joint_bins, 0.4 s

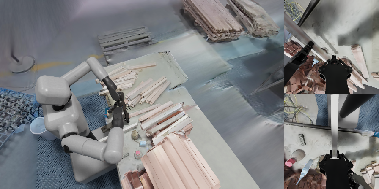R joints 119 42 -132 -119 3 -23 61, 284 -169 71, -11 -1 -99, 0 100 -1, 18. L joints -101 13 117 -91 31 -32 -22, 379 -117 67, 4 -48 -87, 59 72 -37, 0. Camera 247 -653 1238, 25 51 -82, 89 -45 -1

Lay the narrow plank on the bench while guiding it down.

114 130 131 130 116 132 126 0 135 110 126 144 124 130 125 0
